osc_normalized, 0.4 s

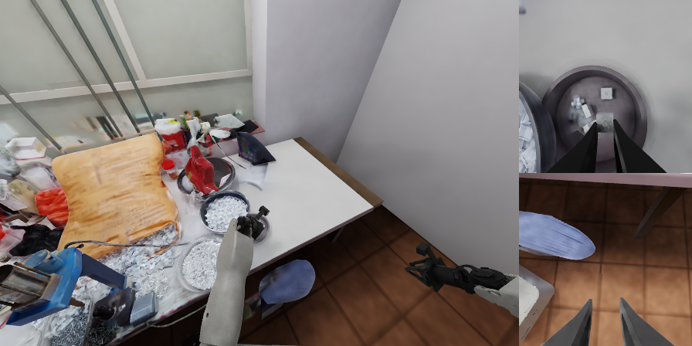R 400 -533 110, 47 27 -84, 50 -86 1, 30. L 585 82 80, 48 -28 -83, -66 -74 -13, 17. Base. Camera 159 58 833, 74 2 -67, 2 -100 -1

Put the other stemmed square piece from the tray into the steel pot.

[0.000, 0.000, 0.000, 0.000, 0.000, 0.000, 0.33, 0.018, -0.059, -0.062, -0.007, 0.005, 0.000, 1.00, 0.000, 0.000, 0.000]
